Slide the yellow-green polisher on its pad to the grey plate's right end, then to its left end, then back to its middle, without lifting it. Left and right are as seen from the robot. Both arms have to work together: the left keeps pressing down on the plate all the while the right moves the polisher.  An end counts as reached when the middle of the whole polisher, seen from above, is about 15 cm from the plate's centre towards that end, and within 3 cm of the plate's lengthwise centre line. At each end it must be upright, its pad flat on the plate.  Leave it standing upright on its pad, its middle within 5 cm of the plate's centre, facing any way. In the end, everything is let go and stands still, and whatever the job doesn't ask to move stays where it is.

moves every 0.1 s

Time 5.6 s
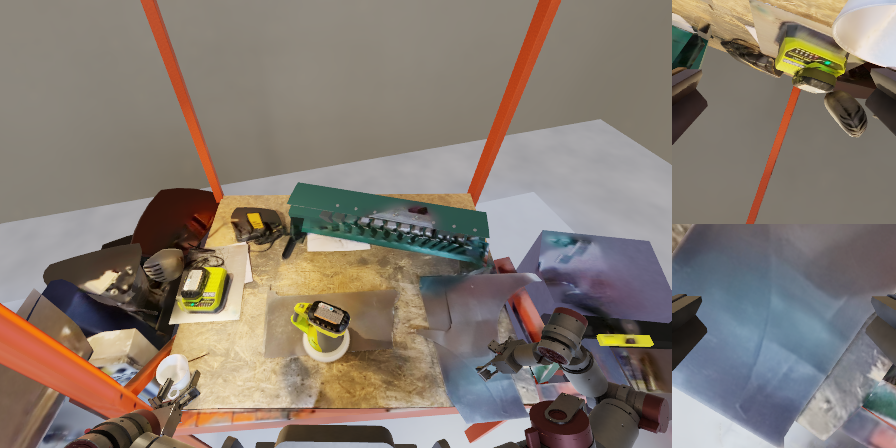C547 R611765352500595531575480563082e658722314 L379764341500536593407534487082e323704246

R494502504501499502500 L505501501499500501460
R488503509503499504500 L509498504500501502460
R473507516507498509500 L519498507499502502460
R459509522510497513500e511503476 L529500509497503503460
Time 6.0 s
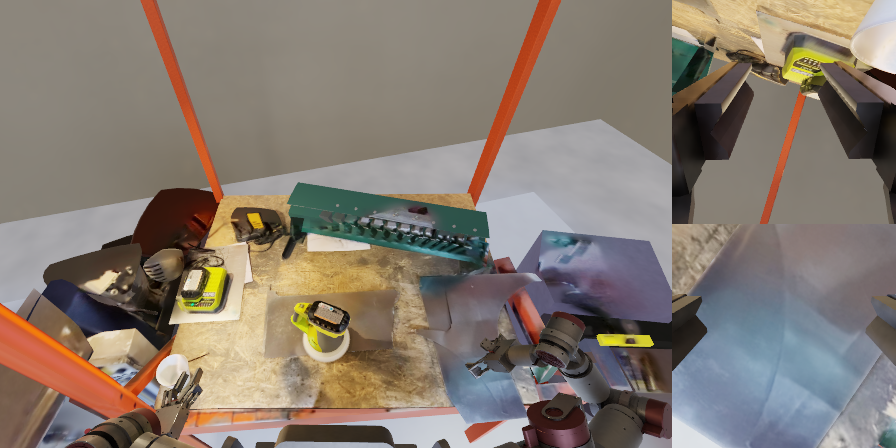C547 R604767356492593535575482564082e659723311 L383765341501539592405530488038e325708244

R449511523511496515500e508507474 L536502512496503503462
R441510525513496516500 L540503514495503504477
R437509521513496517500 L540505517495503503500
R434507518513495518500 L540506519496503502500
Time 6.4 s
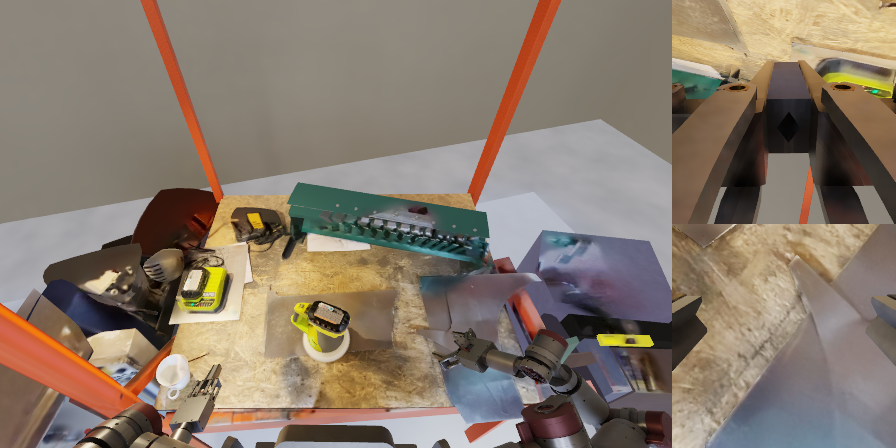C547 R576770368465577553575488566082e660731299 L402769347504548588402519494000e344729237

R434506515513495518500 L538507521496503503500
R433505513513495518500 L537509522495502503500e564548507
R432504509513495518500 L535511524495502503500e563542516
R431503507513496519500 L533513525495502502500
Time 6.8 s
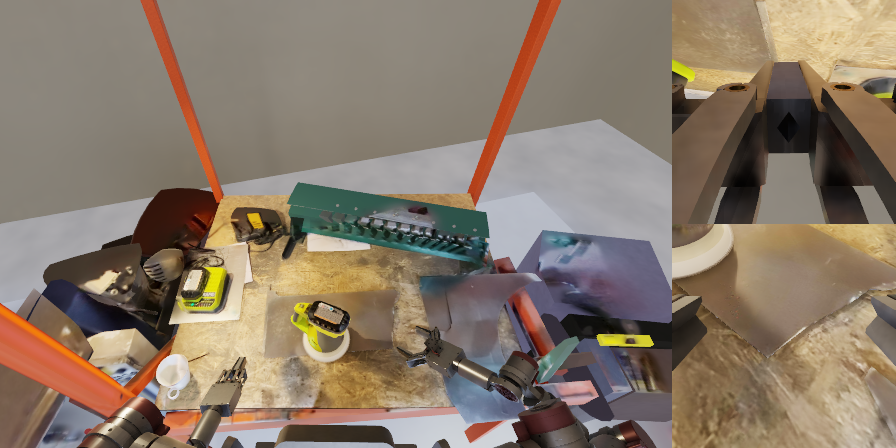C547 R547772374443553563572494570082e651744288 L419775355506556583401513499000e369748242

R432502503513496519500e466532471 L530514528495503503500
R431501501514495519500 L528516530495503504500
R430500498513496519500 L525518532496503505500
R431499495513496518500 L522519532496503505500e518517555
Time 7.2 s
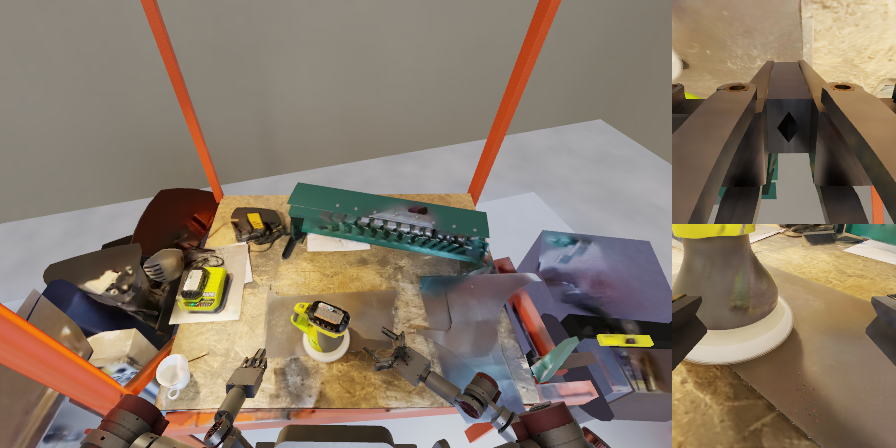C547 R518773374428522566568499574082e637755281 L432784366507563577400506504000e384758257

R442498494512496516500 L514516528496503504500e506512552
R454496496510497513500 L508511526498503505500
R470496498507498508500 L504507518499501503500
R482496498504499505500 L500504511
